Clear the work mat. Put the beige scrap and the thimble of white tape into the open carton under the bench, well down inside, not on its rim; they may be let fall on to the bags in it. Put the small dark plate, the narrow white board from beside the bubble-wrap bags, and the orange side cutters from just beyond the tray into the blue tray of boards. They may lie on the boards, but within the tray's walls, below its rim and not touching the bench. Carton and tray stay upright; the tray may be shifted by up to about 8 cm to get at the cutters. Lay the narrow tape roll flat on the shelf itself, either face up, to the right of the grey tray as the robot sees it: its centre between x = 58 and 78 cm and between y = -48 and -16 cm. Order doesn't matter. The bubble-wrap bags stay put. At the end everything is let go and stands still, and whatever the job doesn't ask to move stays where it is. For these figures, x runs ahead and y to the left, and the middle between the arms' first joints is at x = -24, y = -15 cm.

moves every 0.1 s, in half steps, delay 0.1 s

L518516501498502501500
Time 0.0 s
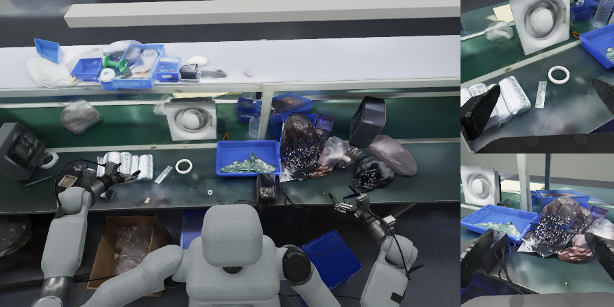C555 R610739372463526589592499538101e601758231 L381738399528556578594501465100e371701249

L537530502493502504500
L572558503486506506491e500464523
L598574506484510506491e496458536
L609592503479510509487
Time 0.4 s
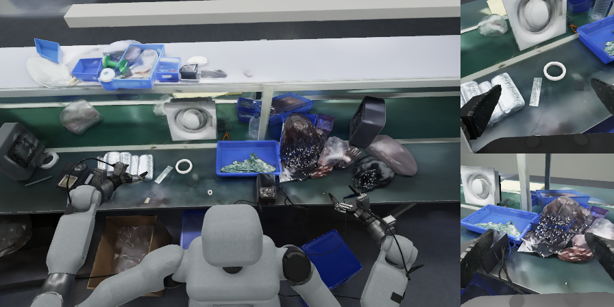C555 R610739372463526589592499538101e601758231 L389746400528561574593502464096e371699253

L613592504479510509492
L619588504481512509490e469502576
L619586504481512507493e467514590
L615590503479510509489
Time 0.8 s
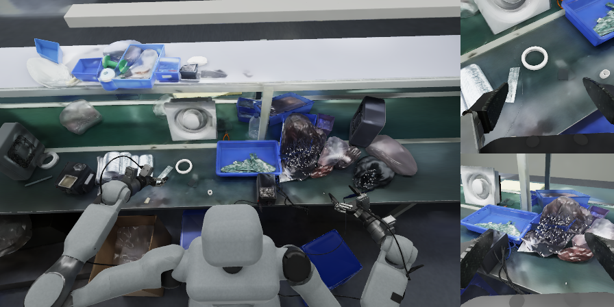C555 R610739372463526589592499538101e601758231 L410764402527572564591503459083e366699266

L615588503481510509492
L615588503481512507489
L618594501479512509493e529414659
L626604503477512508489e573360694
